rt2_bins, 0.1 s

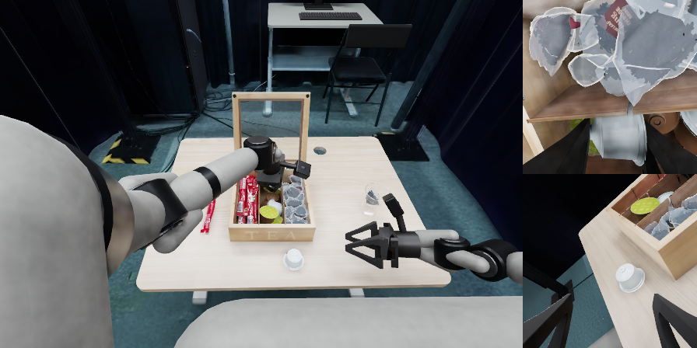R 363 -144 117, 19 95 -25, 76 -31 -57, 66. L 595 21 61, 16 -13 -98, -96 22 -18, 39. Base. Camera 64 62 653, 70 0 -72, -1 -100 0

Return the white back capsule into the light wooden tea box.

0 128 128 128 128 128 128 66 128 127 128 128 128 128 103 128 128 128
